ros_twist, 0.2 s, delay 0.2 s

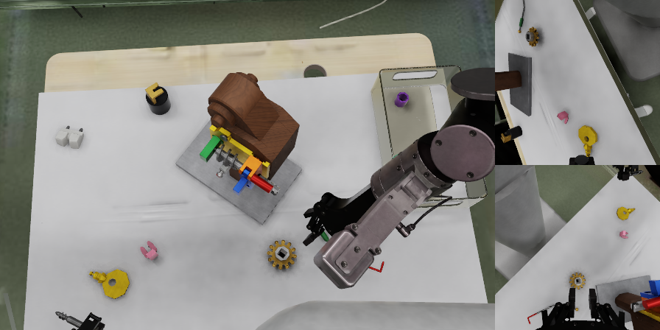R 236 -33 275, -24 49 -84, 72 67 18, 17. L 136 292 129, 58 -28 -77, -68 35 -64, 17. Camera 112 64 964, 32 -1 -95, -3 -100 0

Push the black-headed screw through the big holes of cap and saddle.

right_twist: {linear: {x: 0.000, y: 0.000, z: 0.000}, angular: {x: 0.00, y: 0.00, z: 0.00}}
right_gripper: {position: 0.017}
left_twist: {linear: {x: 0.007, y: -0.081, z: 0.057}, angular: {x: -0.55, y: -0.22, z: 0.40}}
left_gripper: {position: 0.000}
